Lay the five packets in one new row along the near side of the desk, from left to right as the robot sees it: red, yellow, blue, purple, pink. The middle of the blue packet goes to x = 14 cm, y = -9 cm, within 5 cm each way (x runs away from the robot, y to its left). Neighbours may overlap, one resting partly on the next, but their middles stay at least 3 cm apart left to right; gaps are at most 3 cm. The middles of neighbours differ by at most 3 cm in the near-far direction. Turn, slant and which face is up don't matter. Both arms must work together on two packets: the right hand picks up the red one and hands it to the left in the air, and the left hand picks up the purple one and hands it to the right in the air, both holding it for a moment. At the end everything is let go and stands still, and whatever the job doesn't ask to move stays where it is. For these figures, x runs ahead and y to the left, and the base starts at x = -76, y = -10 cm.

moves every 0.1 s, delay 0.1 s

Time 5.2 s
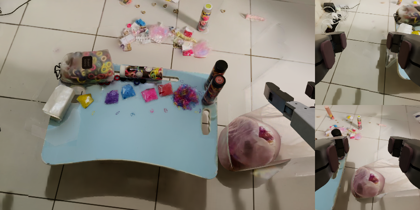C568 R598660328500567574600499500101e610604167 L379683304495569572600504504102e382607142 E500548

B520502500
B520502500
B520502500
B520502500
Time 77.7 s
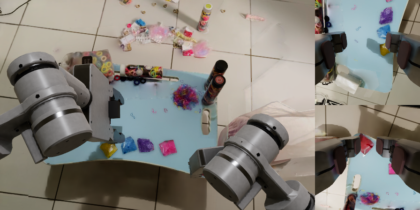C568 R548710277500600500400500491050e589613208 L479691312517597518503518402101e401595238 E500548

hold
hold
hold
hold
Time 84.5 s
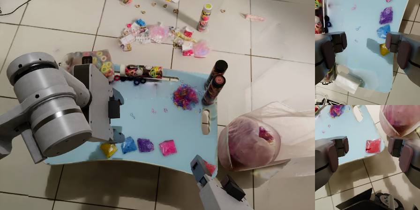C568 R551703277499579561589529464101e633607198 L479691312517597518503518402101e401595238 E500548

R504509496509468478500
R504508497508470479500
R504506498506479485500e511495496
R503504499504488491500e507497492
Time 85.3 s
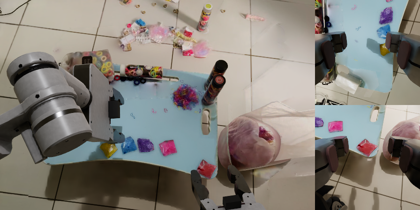C568 R552707275493571570599500511101e639604198 L479691312517597518503518402101e401595238 E500548

hold
R499501502500500500460
R499502504500500500460
R498504508500500500470
R497506511500500500461
R497506513
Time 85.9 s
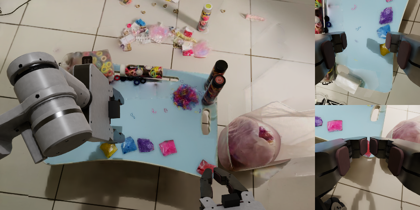C568 R552709277493571570599500511021e638604199 L479691312517597518503518402101e401595238 E500548

R497506514
R497507514e495503500
R497508513e495503500
R498511510
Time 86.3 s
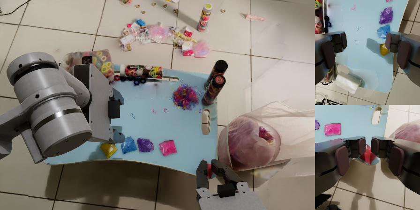C568 R550712284493571570599500511024e636605201 L479691312517597518503518402101e401595238 E500548

R498512509
R499510505
R500509500
R500507497
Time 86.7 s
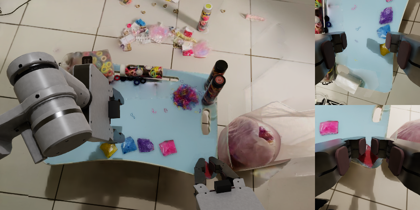C568 R550716286493571570599499511023e634605202 L479691312517597518503518402101e401595238 E500548

R500504497
R500502498
hold
hold
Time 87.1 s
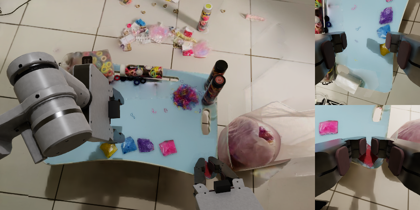C568 R550716286493570571599500511023e634605202 L479691312517597518503518402101e401595238 E500548

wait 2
R500501500500497500500
R500501501500494500500
R502500503500489499500
R501500505500484499500
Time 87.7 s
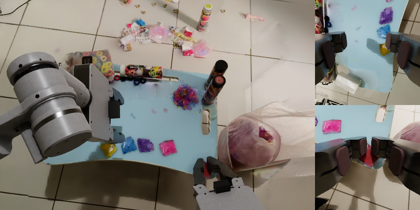C568 R548716286487570570598500518023e637603203 L479691312517597518503518402101e401595238 E500548

R503500506500481500500
R504500507500480500500
R506500508501480499500
R505499509501480499500
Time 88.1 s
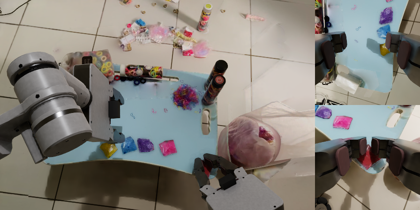C568 R546716287465570562588501548023e651592208 L479691312517597518503518402101e401595238 E500548

R505500508500481499500
R506500509501482499500
R505500508501488499500e509490500
R506501506500493498500
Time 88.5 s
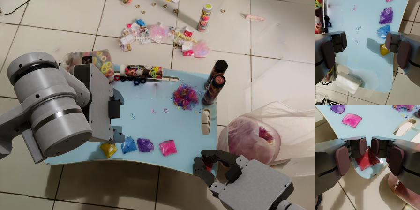C568 R546716290452570553574501567023e658584212 L479691312517597518503518402101e401595238 E500548

R501499504500497500500
R501500502
hold
hold
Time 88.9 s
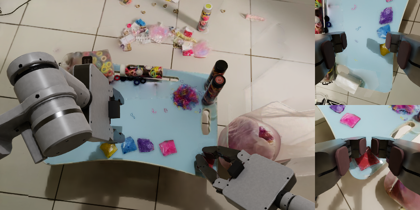C568 R547716291450570551571500570023e659583212 L479691312517597518503518402101e401595238 E500548

hold
R499500498500498500500
R499500496500497500500
R498501493501493500500
R497502489500490500500
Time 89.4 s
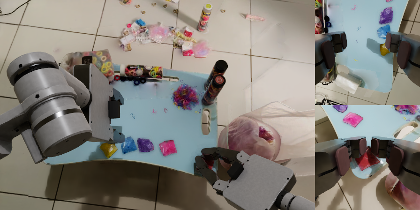C568 R546716288446569548568502574023e659580216 L479691312517597518503518402101e401595238 E500548

R500502489501486498500
R501502487501483499500
R502502487501482499500
R504502487501481498500
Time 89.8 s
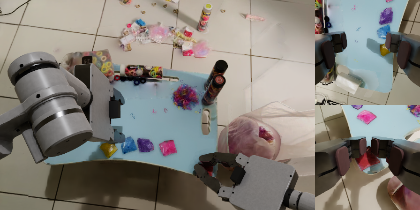C568 R545716283438569537553501585023e656572230 L479691312517597518503518402101e401595238 E500548

R503501488501482499500
R504502487501482499500
R503501491500487499500
R502501495500492499500e495496507
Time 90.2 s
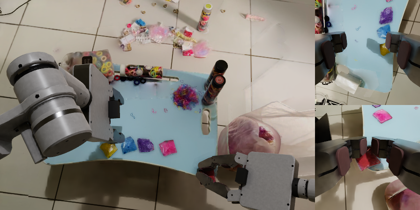C568 R545716278431569521530501595023e648564246 L479691312517597518503518402101e401595238 E500548

R501501497500497500500e501501498
hold
hold
hold
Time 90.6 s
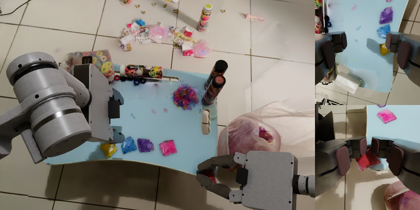C568 R545717277430569518526501597023e647563248 L479691312517597518503518402101e401595238 E500548

hold
R500500501
R499499502
R499493504
R499487505
R502479503498505500540e518486491
R505474500495510501540e526484483
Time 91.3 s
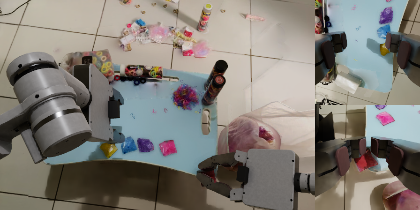C568 R546713277432571519528502596050e650560246 L479691312517597518503518402101e401595238 E500548

R504479499488524504540
R505488497481536506538
R504493492477543507521
R504496492476546507500
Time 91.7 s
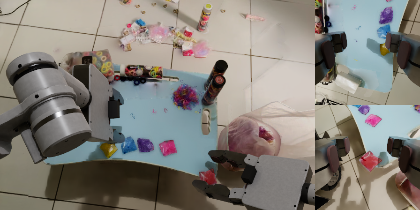C568 R547706278438572530562522576099e661561233 L479691312517597518503518402101e400595238 E500548

R504498489475547508500
R510498490471555509500e477581368
R522498492467565509500e456581380
R534500495464571508500e438577400
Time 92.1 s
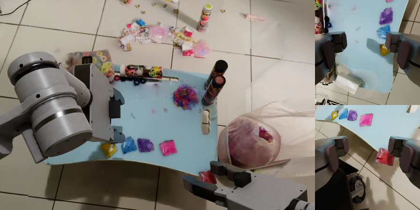C568 R542704274450579537587545521101e659585197 L479691312517597518503518402101e401595238 E500548

R534501496466571508500e426567428
R517499493472562509500e427552466
R496497494481551509500
R495498499487549507500
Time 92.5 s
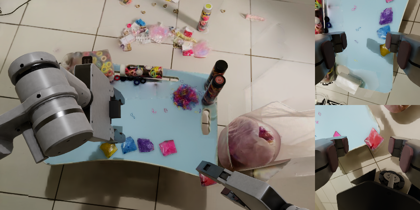C568 R553705272477591534556541428101e639605180 L479691313517597518503518402101e401595238 E500548

R494501496488550507500
R505504498488554505500e508489584
R505505499488559505500e482499566
R505505499488561505500e463508546
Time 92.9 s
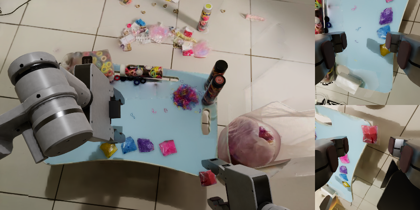C568 R551706269488595530503530405101e633608193 L479691312517597518503518402101e401595238 E500548

R500503500484557507500e444529515
R496500501490527506500
R494501500497507503500
hold
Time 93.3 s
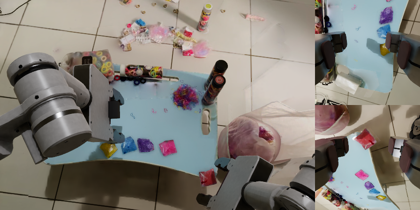C568 R552708269496598517447513416101e619614202 L479691313517597518503518402101e400597238 E500548

L500498499
L500498500
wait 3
R501498501503499502500
R501495501505498505500
R505490499510496510500
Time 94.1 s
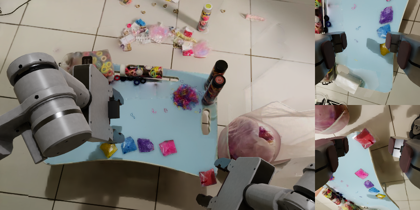C568 R551706269493598521447514416101e624613194 L478691312517597518503518402101e400597238 E500548

R507485499514495514500e547487426
R513484495516494515500e550474408
R512483495517494517500
R514485493516494516500
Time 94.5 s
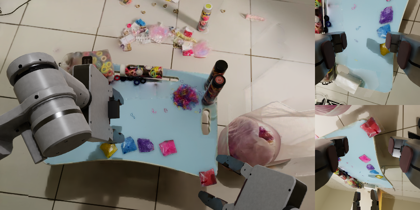C568 R551697272465584542451522415101e644603170 L479691312517597518503518402101e400597238 E500548

R516488493515494514500e551444459
R513494493510496509500e535459482
R511500495505499505500
R504501497502499502500
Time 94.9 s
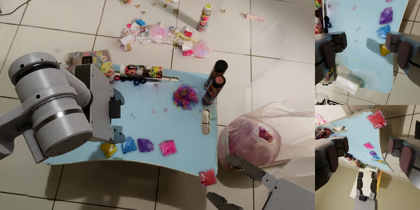C568 R555692270451571551452527417101e660587157 L479691313517597518502518402101e401597239 E500548

R504502498
hold
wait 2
R496499502499501501500e498503501
R488496507498504504500e486514495
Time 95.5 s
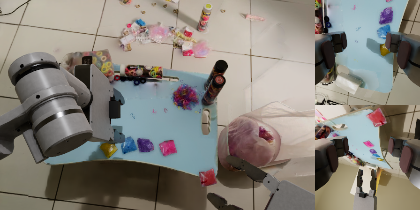C568 R556692270450569551452527417101e662585158 L479691312517597518503518402101e401597239 E500548

R480492514496508506500e469527485
R478490518494513508500e452537478
R483491518491517509500e439539474
R492497511488520510500e431535473
